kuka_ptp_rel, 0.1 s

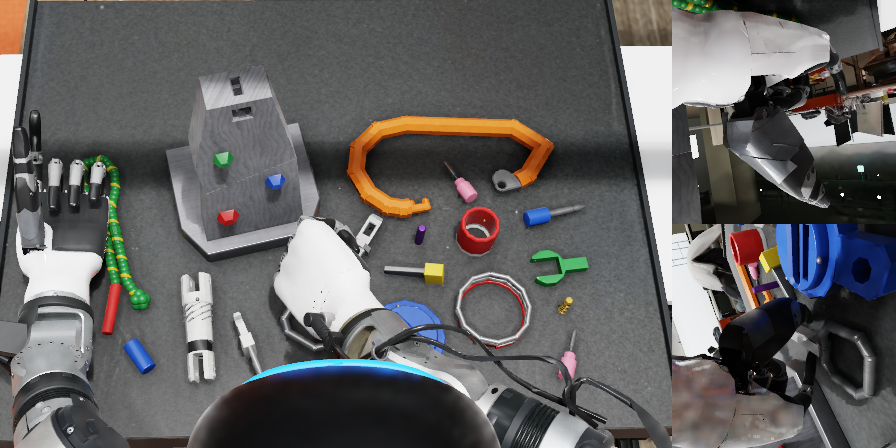R joints -36 -22 60 10 -96 7 28, 337 -17 8, 45 -28 -85, 52 85 0, 33, tips 5 76 183, -5 126 180, -14 82 116, -32 84 115, -51 89 116. L joints -42 14 54 74 -46 10 -33, 437 262 121, 76 16 63, -61 -14 78, 96, tips -2 -37 184, -9 -154 179, -21 -81 116, -38 -83 114, -56 -87 113. Camera 2 17 861, 42 -3 -91, -1 -100 3

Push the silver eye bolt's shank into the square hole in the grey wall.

R: PTP_REL {A1 -0.02, A2 0.10, A3 -0.01, A4 0.08, A5 -0.07, A6 -0.03, A7 0.11}
R: GRIP(11.5)
R: SET_thumb({thumb_x 0.0, thumb_y 4.3, thumb_z -1.4})
R: SET_index({index_x 0.0, index_y -3.6, index_z -1.3})
